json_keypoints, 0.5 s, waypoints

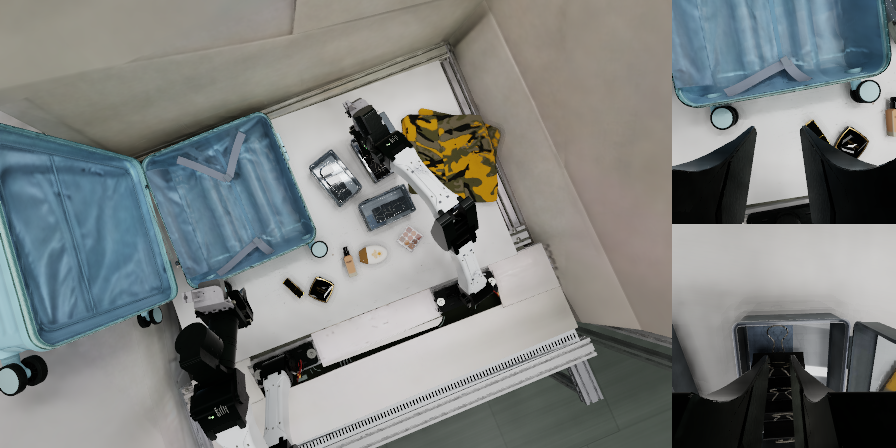R 560 -179 53, 53 4 -84, 16 -99 5, 19. L 267 290 300, 75 -13 -65, -16 -99 1, 39. Camera 278 28 1061, 7 -3 -100, -36 -93 0
{"right": {"points": [495.6, -184.1, 154.1, 556.6, -159.9, 51.7, 562.7, -198.6, 53.7]}, "left": {"points": [177.2, 305.6, 378.1, 261.8, 261.0, 299.8, 271.5, 319.5, 299.3]}}

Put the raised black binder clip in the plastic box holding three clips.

{"right": {"points": [495.3, -184.7, 152.7, 556.5, -168.0, 50.1, 560.3, -192.3, 51.4]}, "left": {"points": [177.2, 305.7, 378.1, 261.8, 260.8, 299.7, 271.5, 320.1, 299.3]}}
